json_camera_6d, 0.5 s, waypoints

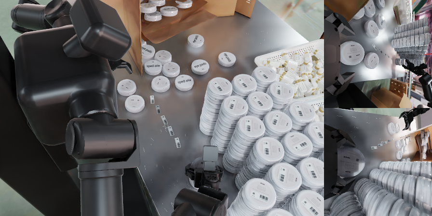R 151 219 1002, 5 -15 99, 100 5 -4, 90. L -181 -125 1303, 59 80 12, -69 57 -44, 107. Camera 1016, 1 -60 -80
{"right": {"position": [0.151, 0.219, 1.002], "rotation": [0.048, -0.988, -0.148, 0.998, 0.054, -0.038], "gripper": 0.090}, "left": {"position": [-0.181, -0.125, 1.303], "rotation": [0.416, -0.176, -0.892, -0.693, 0.574, -0.437], "gripper": 0.107}}

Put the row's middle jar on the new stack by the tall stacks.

{"right": {"position": [0.151, 0.227, 1.013], "rotation": [0.048, -0.988, -0.147, 0.998, 0.054, -0.039], "gripper": 0.053}, "left": {"position": [-0.180, -0.124, 1.303], "rotation": [0.418, -0.176, -0.891, -0.692, 0.574, -0.438], "gripper": 0.107}}
